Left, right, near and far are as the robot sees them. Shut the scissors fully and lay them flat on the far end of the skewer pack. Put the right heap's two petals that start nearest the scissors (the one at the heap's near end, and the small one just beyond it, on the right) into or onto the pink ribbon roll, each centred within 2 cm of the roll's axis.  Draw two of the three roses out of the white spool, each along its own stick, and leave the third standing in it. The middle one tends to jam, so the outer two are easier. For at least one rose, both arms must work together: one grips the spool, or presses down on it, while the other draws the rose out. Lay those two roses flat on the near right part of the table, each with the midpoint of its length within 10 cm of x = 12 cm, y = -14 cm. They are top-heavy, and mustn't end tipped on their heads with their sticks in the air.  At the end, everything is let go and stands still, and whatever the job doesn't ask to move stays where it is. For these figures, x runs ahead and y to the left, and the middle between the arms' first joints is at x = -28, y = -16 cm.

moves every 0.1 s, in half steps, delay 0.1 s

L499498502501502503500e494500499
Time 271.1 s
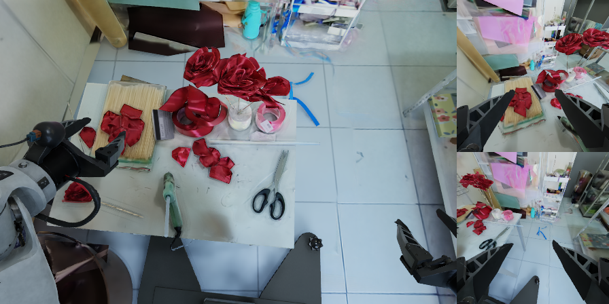C571 R588636265485558580599502517082e565620144 L443634309530558576593500464083e445628190

L496494503504504509500e474496493
L494490506508510515500e448490486
L497488505511514522500e426482481
L502490505512518524500e409472476
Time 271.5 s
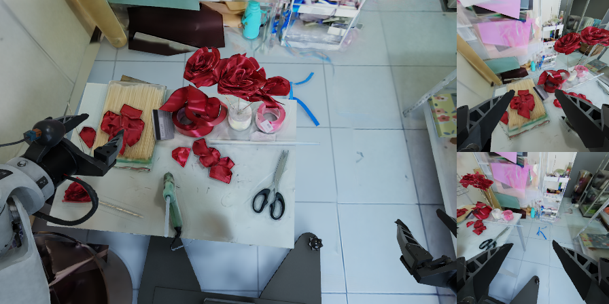C571 R588636265485558580599502517082e565620144 L442632310529556577591508460083e438626188

L512496499511522526500e396458474
L517502493509522525500e391446475
L526514485505522521500e391434480
L532524479502522517500e396424487
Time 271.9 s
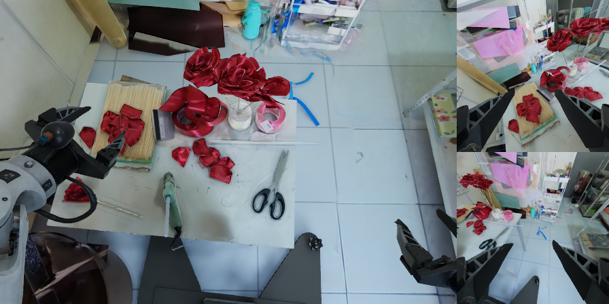C571 R588636265485558580599502517082e565620144 L445630311531554578582526449083e418618184

L531536471497520514500e406416493
L526544464492516511500e419416499
L520544463491512509500e434420505
L512542465490508506500e449430507
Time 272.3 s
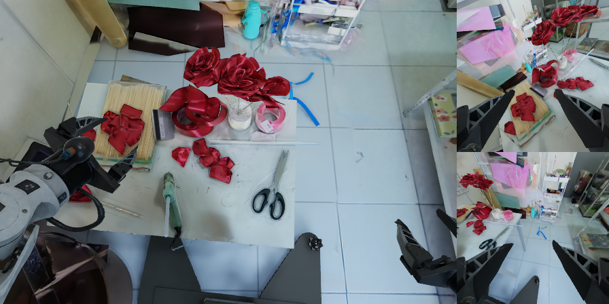C571 R588636265485558580599502517082e565620144 L450637306536558573574531440083e400602183

L506534472491504504500e464446508
L505522482495502504500e479468505
L506508489e492486502
L507500495
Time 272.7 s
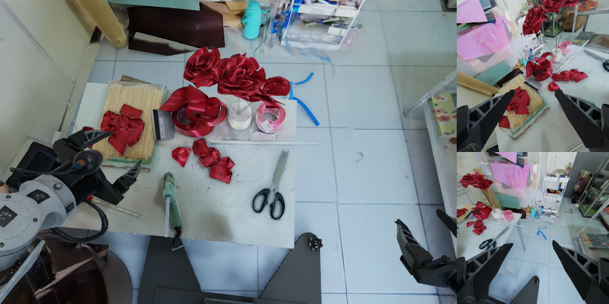C571 R588636265485558580599502517082e565620144 L451643302535562570572530437083e394593184

L505498498
L505498498
L505498498
L505498498
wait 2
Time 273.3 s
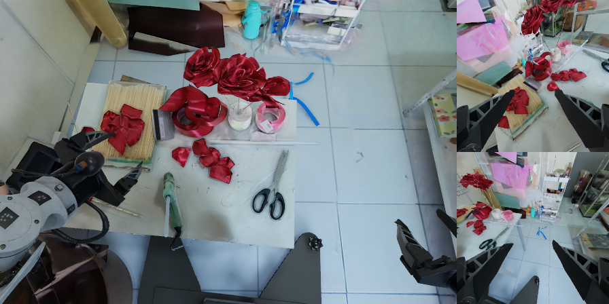C571 R588636265485558580599502517082e565620144 L451643301535562570571530437083e393592184

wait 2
L502500501499500497500e500502500
L511502506498496490500e504508505
L520508513498490483500e511518508
L527514521498484478500e518530514
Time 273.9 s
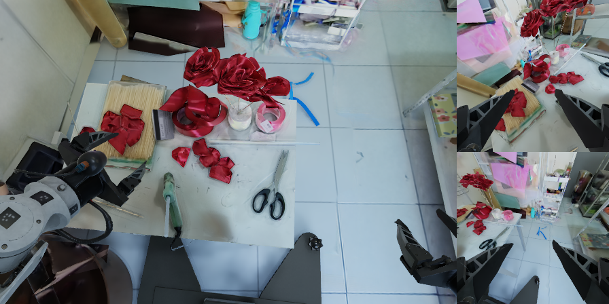C571 R588636265485558580599502517082e565620144 L454642302537561570574526438083e394594185

L538518527495480472500e523538521
L553522528490478468500e530542529
L567526531488478467500e536546539
L584532529485478465500e542548548
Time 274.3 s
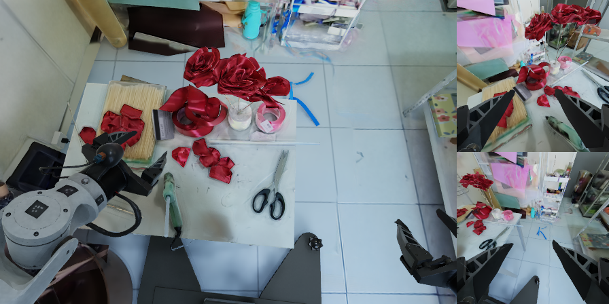C571 R588636265485558580599502517082e565620144 L464647306539557572586506449083e399601190

L600536524479478466500e548546558
L617538515475482471500e553542567
L633538506472488476500e557536576
L641540491471492482500e562526583
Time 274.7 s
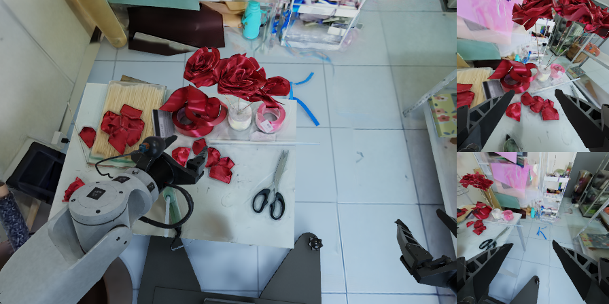C571 R588636265485558580599502517082e565620144 L486655308542560568591478464083e409609201

L644538477469498490500e565516587
L636538462468504501500e568506589
L623534452470506509500e568496589
L605532443473510517500e566486588
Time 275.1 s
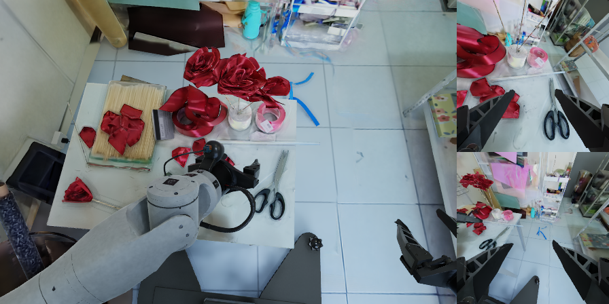C571 R588636265485558580599502517082e565620144 L513665300543573553590467473083e421612218

L581530441476512523500e565476582
L555524448482512529500e561470576
L530522457487512534500e556466569
L512518465491512534500e550464559
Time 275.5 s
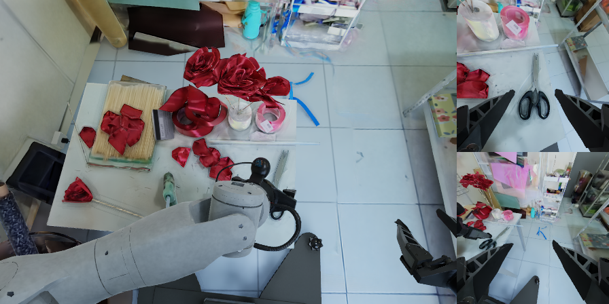C571 R588636265485558580599502517082e565620144 L528672286531588535593478471083e434608233

L498512478495510531500e542466548
L490508488497506526500e535470537
L488504496500504521500e524476527
L490502502501502512500e514486516
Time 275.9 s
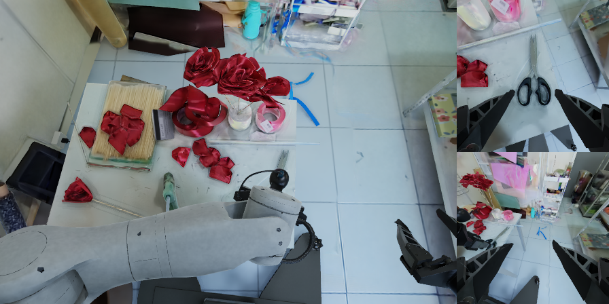C571 R588636265485558580599502517082e565620144 L528675279515595529594496465083e441603242

L494500506e505494507
L494500508
L494502506
L496502507
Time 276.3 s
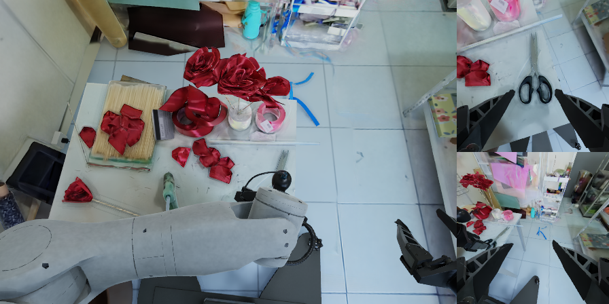C571 R588636265485558580599502517082e565620144 L527675279512595529593499464083e443601243

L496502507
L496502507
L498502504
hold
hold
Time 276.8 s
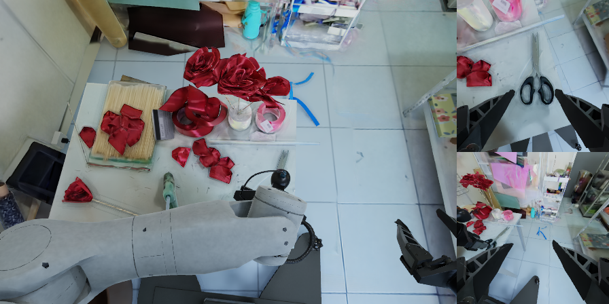C571 R588636265485558580599502517082e565620144 L527675280511595529594500465083e443601243

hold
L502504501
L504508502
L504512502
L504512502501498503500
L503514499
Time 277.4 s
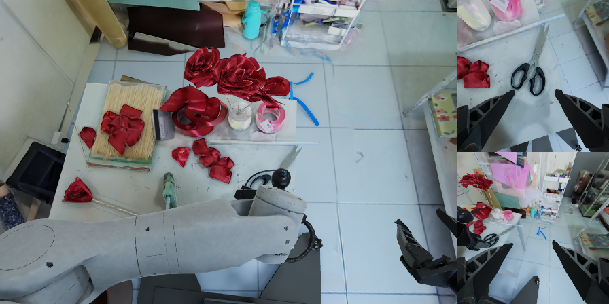C571 R588636265485558580599502517082e565620144 L527677280511595529594500465083e444601243

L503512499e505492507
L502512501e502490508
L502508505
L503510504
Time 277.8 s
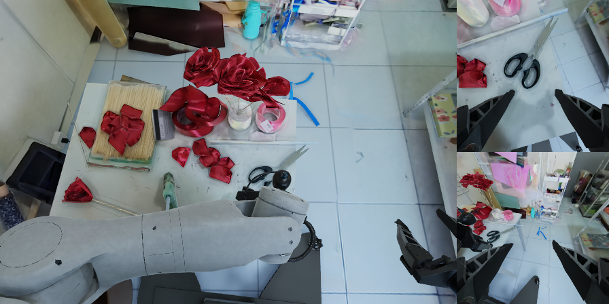C571 R588636265485558580599502517082e565620144 L528679280510595529594501466083e445601244

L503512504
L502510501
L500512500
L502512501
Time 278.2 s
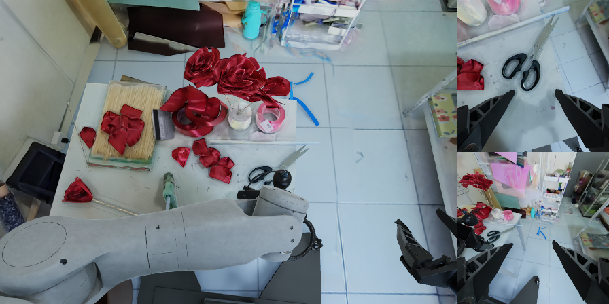C571 R588636265485558580599502517082e565620144 L528681281510595529594501466083e446601244

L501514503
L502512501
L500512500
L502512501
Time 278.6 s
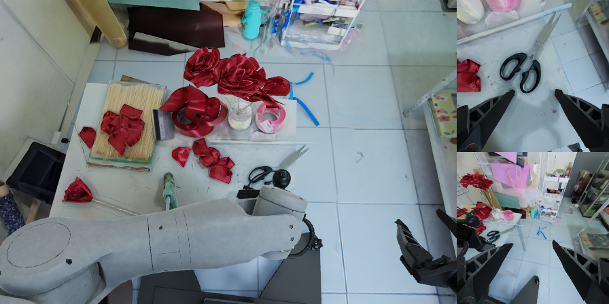C571 R588636265485558580599502517082e565620144 L528683282510595529594501466083e447601244

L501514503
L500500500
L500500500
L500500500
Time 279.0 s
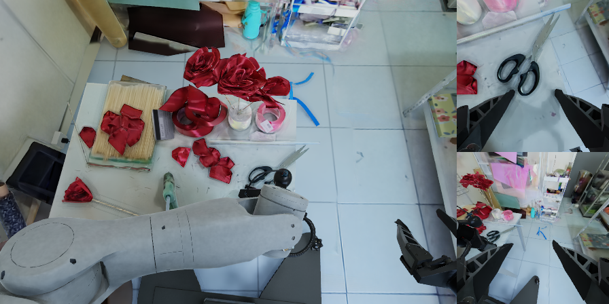C571 R588636265485558580599502517082e565620144 L529684282510595529594500466083e448601244

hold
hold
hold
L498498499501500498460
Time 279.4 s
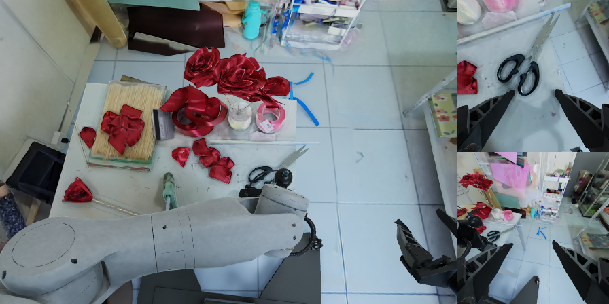C571 R588636265485558580599502517082e565620144 L529684282510595529594501466083e448601244

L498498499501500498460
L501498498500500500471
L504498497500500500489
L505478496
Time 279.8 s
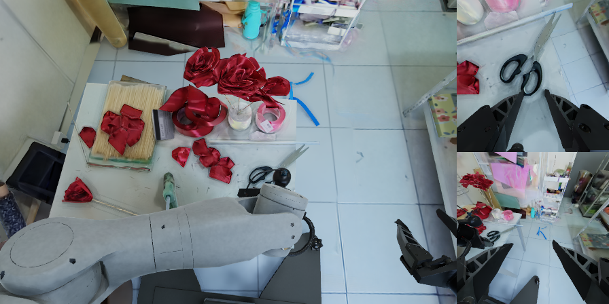C571 R588636265485558580599502517082e565620144 L529684283510595530594501466042e448601244

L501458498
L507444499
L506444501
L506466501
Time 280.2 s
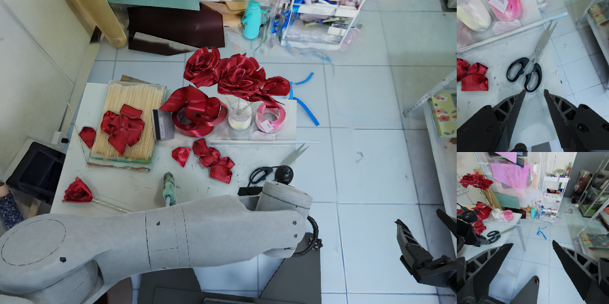C571 R588636265485558580599502517082e565620144 L528677282509595529594501467041e447600245

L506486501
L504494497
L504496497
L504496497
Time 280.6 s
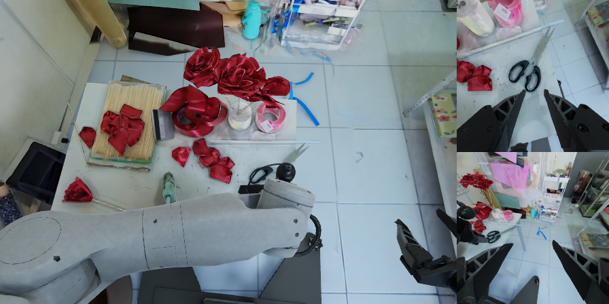C571 R588636265485558580599502517082e565620144 L529674282510595529594501466041e446599246

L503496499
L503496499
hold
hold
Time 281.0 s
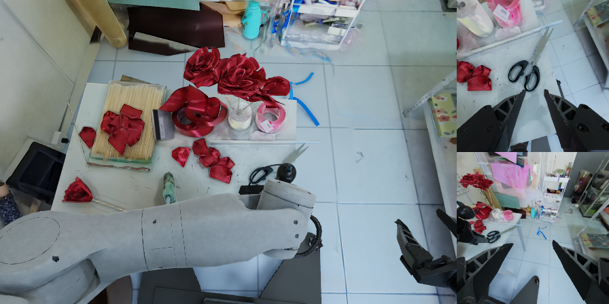C571 R588636265485558580599502517082e565620144 L529674282510595529594501466041e446599246

hold
L499502506501508498540
L496502512501516498540
L490506519500524500528
L489506524499532502509
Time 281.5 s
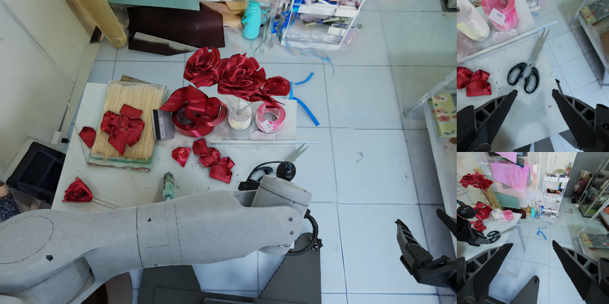C571 R588636265485558580599502517082e565620144 L530674283514595528591499458076e444597246

L483508532501530503500
L482510533503526504500
L485508524501516503500
L487508520501512503500
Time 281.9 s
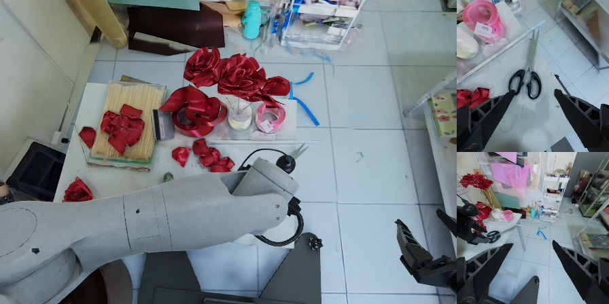C571 R588636265485558580599502517082e565620144 L529674287520595524579499439081e442593248

L490508519501516503500e498470517
L487508520501514503500e499464518
L486504526504512502500
L488504518501506503500
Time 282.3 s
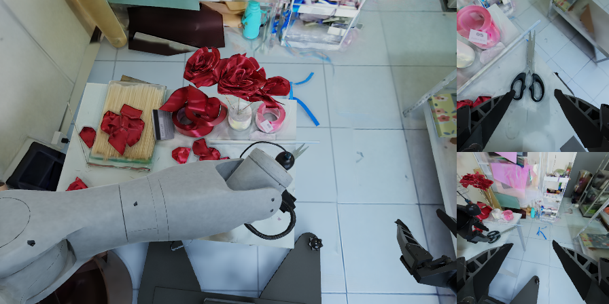C571 R588636265485558580599502517082e565620144 L528675290523595522571499430081e441589251

L488506514501506503500
L491506513501512503500e504470514
L488506514501510503500e505466516
L491500518
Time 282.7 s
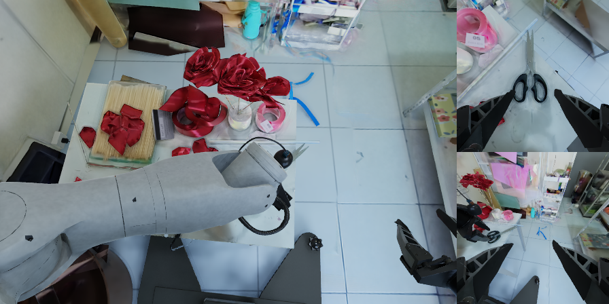C571 R588636265485558580599502517082e565620144 L527676291525595520566498425081e441585252

L494502511
L495504504
L494504506
L494504506
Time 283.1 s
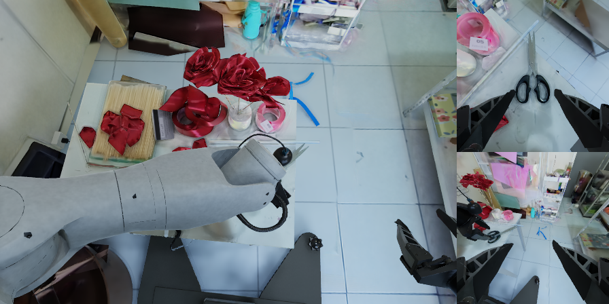C571 R588636265485558580599502517082e565620144 L527676292524595520565499424081e442583253

L496502503
hold
hold
L501506503
L503510504
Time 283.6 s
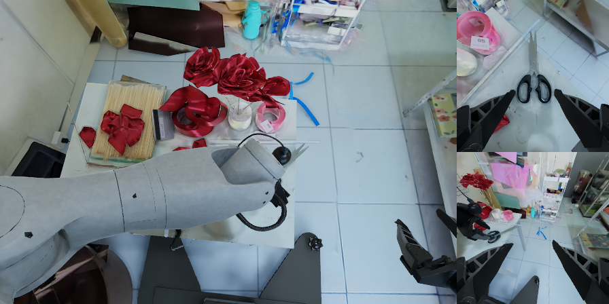C571 R588636265485558580599502517082e565620144 L527676293524595521566500424081e442583253

L504512502
L504514500
L504514500e514488508
L504514500e514486508
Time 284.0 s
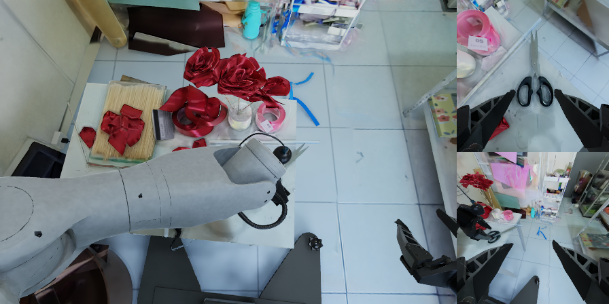C571 R588636265485558580599502517082e565620144 L527678293524595521566500425081e444584253

L502508505
L503510504
L503512504
L502510501
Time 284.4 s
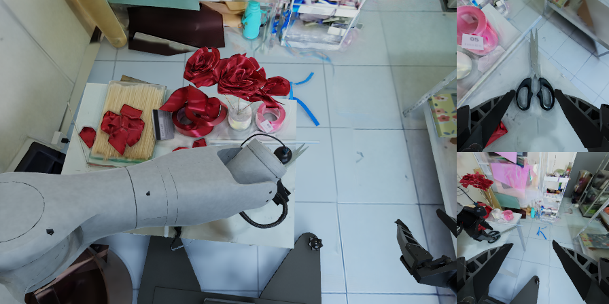C571 R588636265485558580599502517082e565620144 L528680294524595521566500424081e446582254

L503510499
L503512499
L503514499e512494504
L501512498e512492504
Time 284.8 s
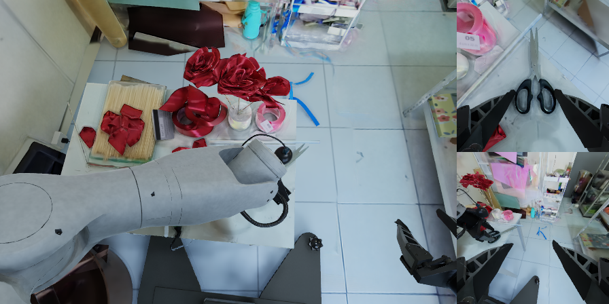C571 R588636265485558580599502517082e565620144 L529682295525595521566500425081e447583254

L500500500500500500500
L500500500
hold
hold
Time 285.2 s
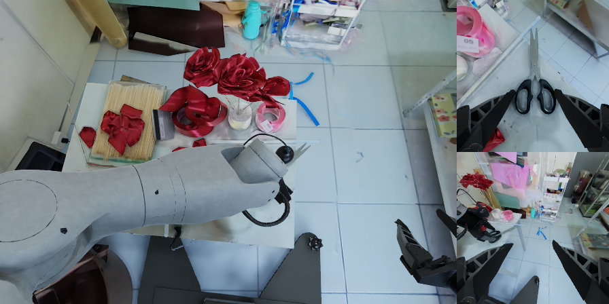C571 R588636265485558580599502517082e565620144 L530682295525594521566500425081e448582255

hold
L502502501
L507502504498500504500
L500500500500500500500
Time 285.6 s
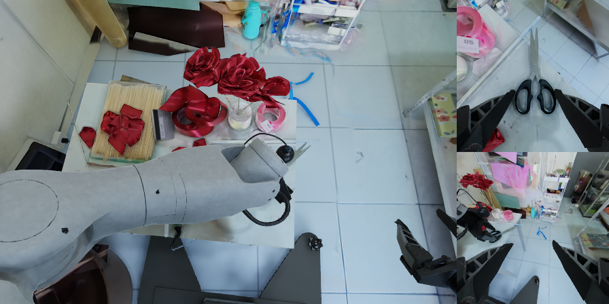C571 R588636265485558580599502517082e565620144 L530682296525595521566500425081e449582255

L500500500500500500500
L497502496
L503502495
hold
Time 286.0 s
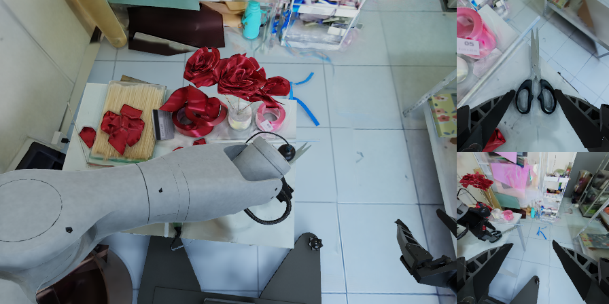C571 R588636265485558580599502517082e565620144 L530682296524595521566500425081e450582255

hold
L499496497
L499492497
L501490498
L510492498
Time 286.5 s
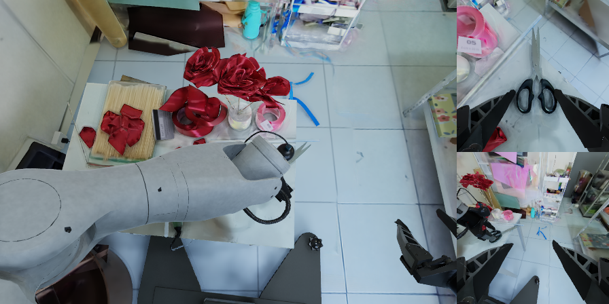C571 R588636265485558580599502517082e565620144 L529681296523595521566500425081e450581255

L516494500
L516494500
L510500503
L505506503e510494503
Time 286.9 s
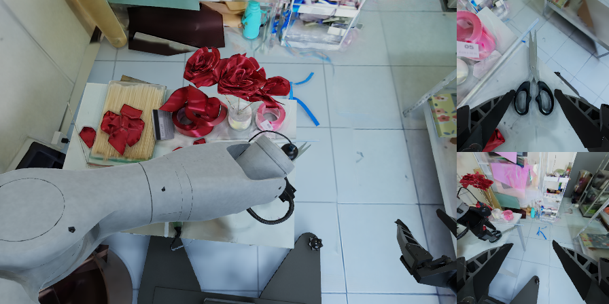C571 R588636265485558580599502517082e565620144 L531681296524595521566500425081e451581255

L502510501e510494503
L500510500
L501510503
L502510501
